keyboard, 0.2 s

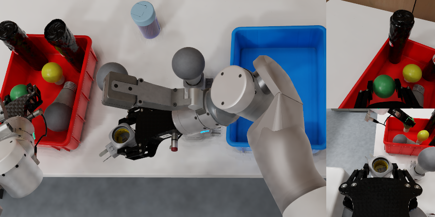R -222 735 243, -82 58 1, 2 1 100, 45. L -459 784 362, -36 57 74, 90 0 43, 42. Camera 870, -19 91 36, 98 21 0

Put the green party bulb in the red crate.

R> x45 L> f14 x42
